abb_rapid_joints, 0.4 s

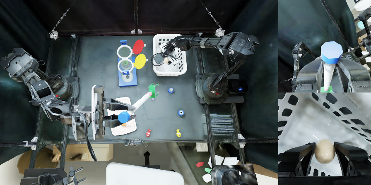R joints -37 5 34 5 46 -73, 188 -191 47, 0 10 -100, 83 56 5, 39. L joints -43 0 -22 63 46 -25, -237 9 552, -5 -100 -4, -85 7 -52, 12. Camera -320 -10 1021, 29 0 -96, -1 -100 0
T_ROB_R: MoveAbsJ [-36.8,5.0,33.6,4.9,46.1,-73.4], vmax, fine, tool0;
T_ROB_R: g_MoveTo 38.9;
T_ROB_L: MoveAbsJ [-43.1,0.4,-22.5,63.3,46.4,-25.5], vmax, fine, tool0;
T_ROB_L: g_MoveTo 12.3;

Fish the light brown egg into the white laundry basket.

T_ROB_R: MoveAbsJ [-37.1,6.1,34.7,6.0,43.5,-74.1], vmax, fine, tool0;
T_ROB_R: g_MoveTo 34.7;
T_ROB_L: g_MoveTo 7.6;
